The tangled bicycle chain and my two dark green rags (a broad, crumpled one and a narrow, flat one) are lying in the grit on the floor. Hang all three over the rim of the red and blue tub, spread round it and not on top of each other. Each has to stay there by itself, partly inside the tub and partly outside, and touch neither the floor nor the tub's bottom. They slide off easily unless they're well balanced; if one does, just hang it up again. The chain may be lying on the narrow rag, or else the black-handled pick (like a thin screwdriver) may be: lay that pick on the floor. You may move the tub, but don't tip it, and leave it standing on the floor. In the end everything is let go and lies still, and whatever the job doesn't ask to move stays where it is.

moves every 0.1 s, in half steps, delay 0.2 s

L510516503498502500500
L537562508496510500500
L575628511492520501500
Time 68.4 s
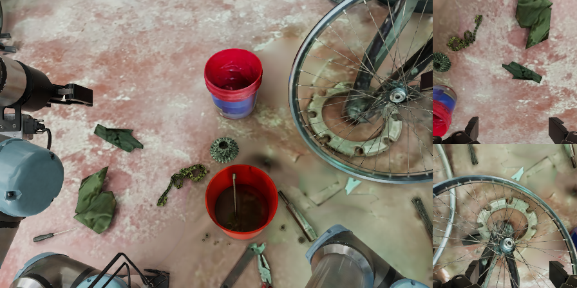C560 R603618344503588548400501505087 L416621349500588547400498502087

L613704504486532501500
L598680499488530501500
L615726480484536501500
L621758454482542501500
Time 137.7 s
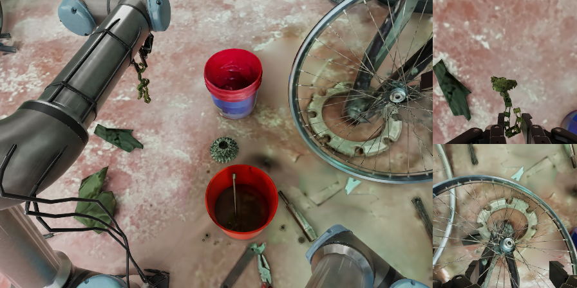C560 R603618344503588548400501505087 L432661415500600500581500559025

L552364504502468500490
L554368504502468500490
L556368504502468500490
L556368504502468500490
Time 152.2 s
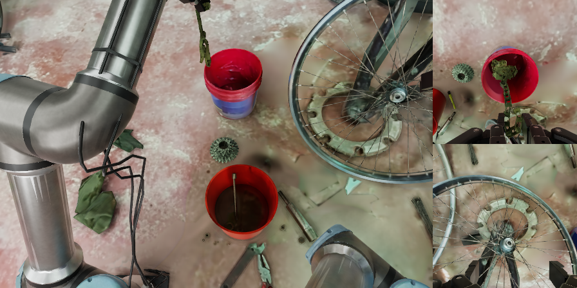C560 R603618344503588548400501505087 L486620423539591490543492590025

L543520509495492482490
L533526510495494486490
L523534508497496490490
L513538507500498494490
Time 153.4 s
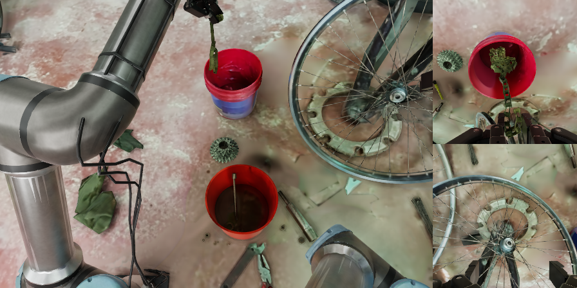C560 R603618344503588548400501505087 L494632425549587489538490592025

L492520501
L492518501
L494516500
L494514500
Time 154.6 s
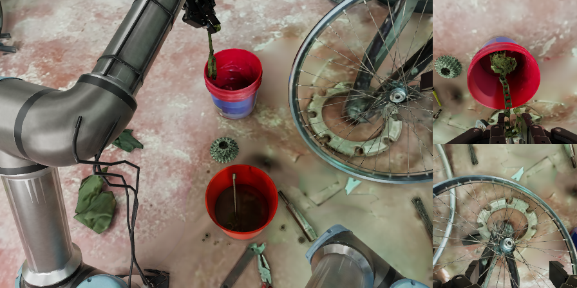C560 R603618344503588548400501505087 L491640426549587489538490592025

L496504500
L498504500
L498502500
L498502500
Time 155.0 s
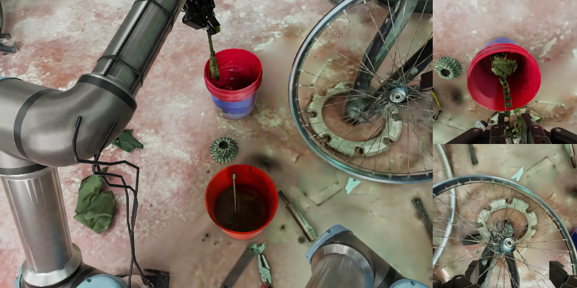C560 R603618344503588548400501505087 L491642426549587489538490592025

L496502500
L496502500
L496502500
L498502500
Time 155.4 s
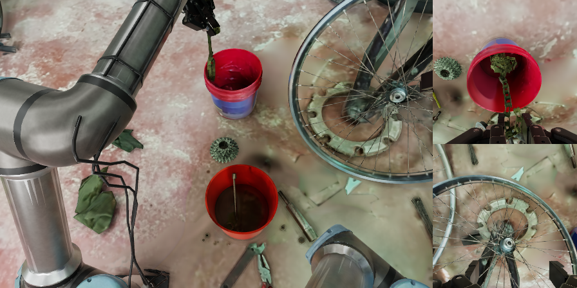C560 R603618344503588548400501505087 L491643426549587489538490592025

L498502500
hold
hold
L498496500
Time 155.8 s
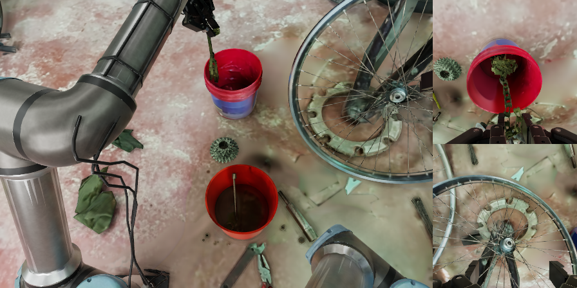C560 R603618344503588548400501505087 L491644426549587489538490592025

L498496500
L498494500
L500496500
hold
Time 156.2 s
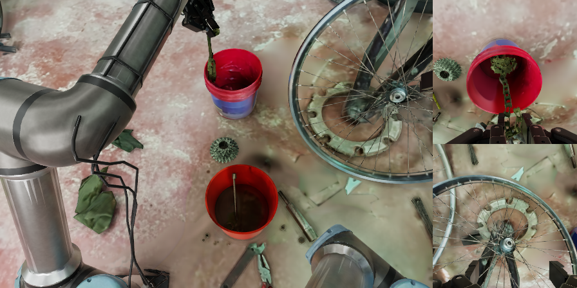C560 R603618344503588548400501505087 L490644426549587489538490592025

hold
hold
hold
hold
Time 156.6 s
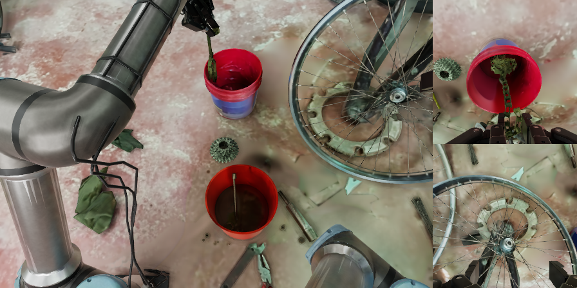C560 R603618344503588548400501505087 L490643426549586489538490592025

hold
hold
hold
hold
hold
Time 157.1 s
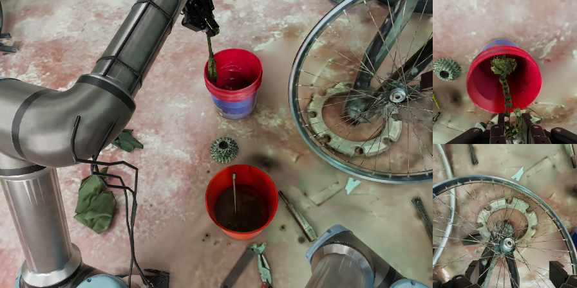C560 R603618344503588548400501505087 L490643426549586489538490592025

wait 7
L488504501
L476508504
L466512506
L457516509
L464514506
L462516509
L462518509
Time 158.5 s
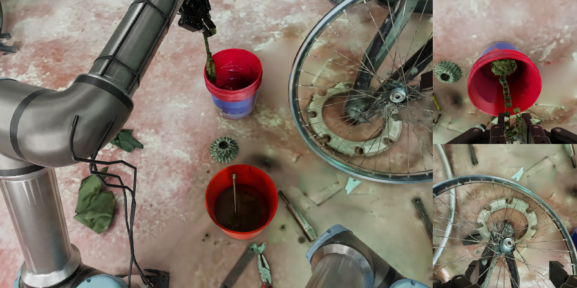C560 R603618344503588548400501505087 L487644427549587490538489592025

L459518509498500500490
L455520509
L462516507
L462518507
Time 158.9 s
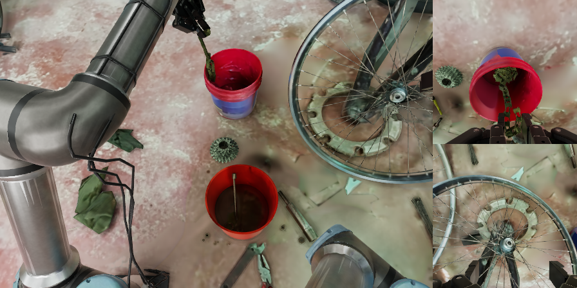C560 R603618344503588548400501505087 L483645428549587489538490592025

L462520509
L460522509
L459526509
L466522506
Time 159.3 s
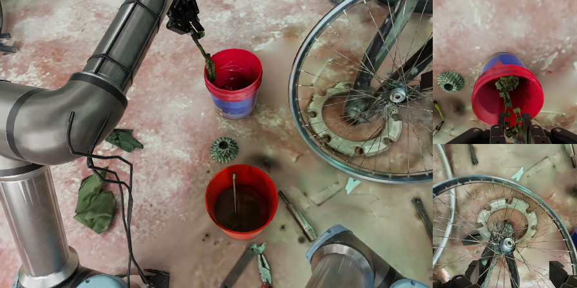C560 R603618344503588548400501505087 L479647429549587489538490592025

L470524506
L472526506
L474528506
L474528506
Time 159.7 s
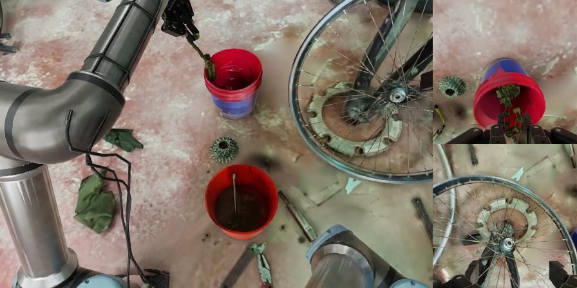C560 R603618344503588548400501505087 L474650430549587489538490592025

L476526504
L478524503
L482522503
L484520503
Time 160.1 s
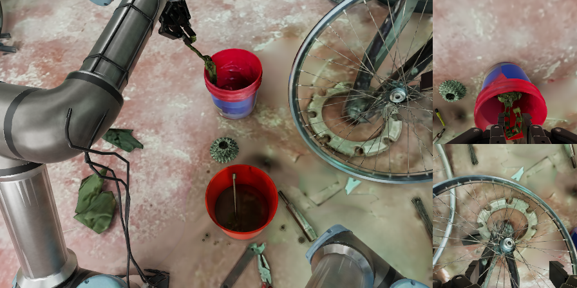C560 R603618344503588548400501505087 L472652430549587489538490592025

L484520503
L486518503
L486518503
L488516503
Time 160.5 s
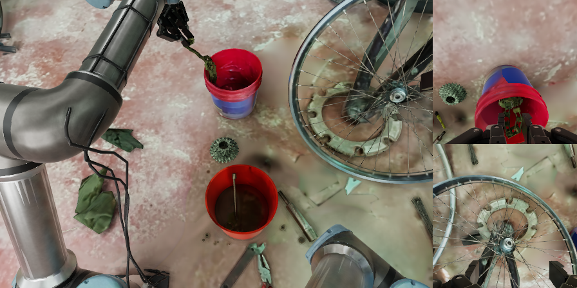C560 R603618344503588548400501505087 L470655431549587489538490592025

L488516501
L490514501
L490514501
L492512501
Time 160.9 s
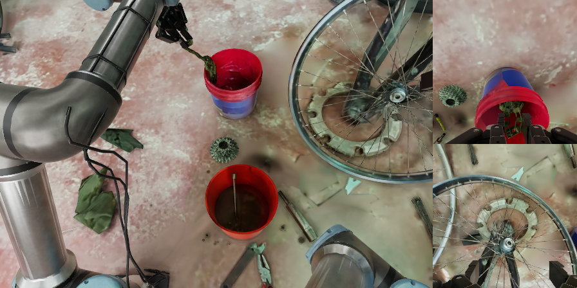C560 R603618344503588548400501505087 L469656431549587489538490592025

L492512501
L492510501
L492510501
L492510501
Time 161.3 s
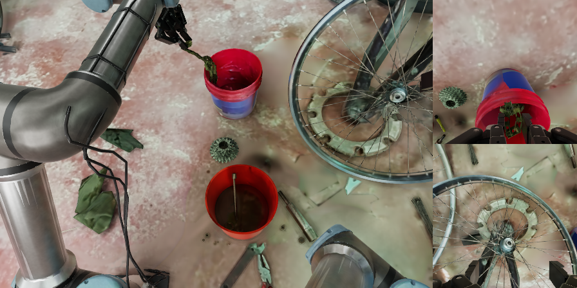C560 R603618344503588548400501505087 L468657431549587489538490592025

L492510501
L492510503
L492510503
L492510503
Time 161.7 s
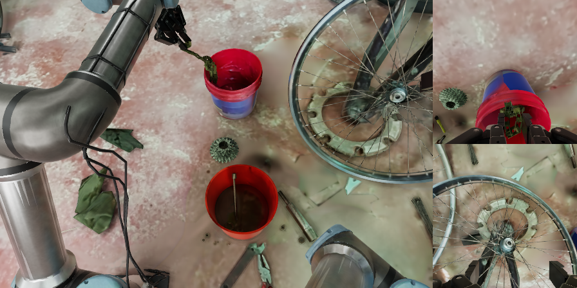C560 R603618344503588548400501505087 L467658431549587489538490592025

L492510501
L492510501
L494508500
L496506500
